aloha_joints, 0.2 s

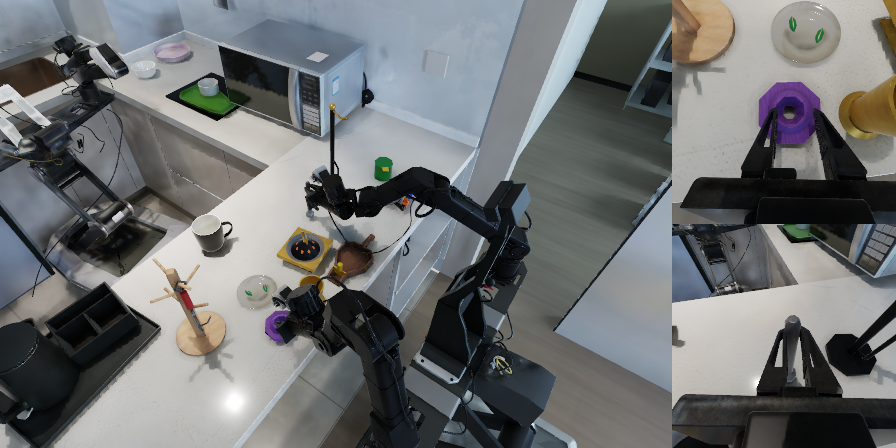R joints 30 145 -106 -23 -44 11, 594 -110 137, 94 -24 -25, -25 -97 0, 14. L joints -15 107 -29 -40 5 -4, 379 253 63, 75 -9 -65, -12 -99 -1, 39. Camera -49 611 996, 41 -55 -73, -80 -60 1
[-0.254, 1.869, -0.504, -0.697, 0.094, -0.077, 0.39, 0.526, 2.537, -1.855, -0.399, -0.774, 0.196, 0.14]

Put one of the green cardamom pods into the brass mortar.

[-0.226, 1.923, -0.759, -0.442, 0.041, -0.027, 0.27, 0.526, 2.537, -1.855, -0.399, -0.774, 0.195, 0.00]
